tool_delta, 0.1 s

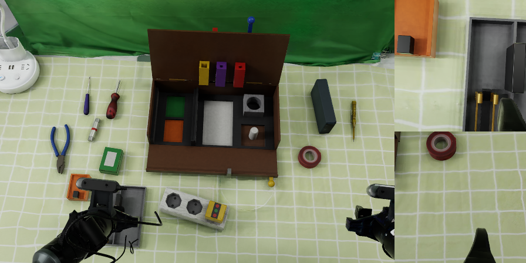R 354 852 213, 3 82 57, 100 1 -6, 47. L -195 958 238, 1 91 41, 100 2 -6, 25. Camera 1027, 0 91 42, 100 0 0

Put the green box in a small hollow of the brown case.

R499500502500499500501 L504502495499501499501
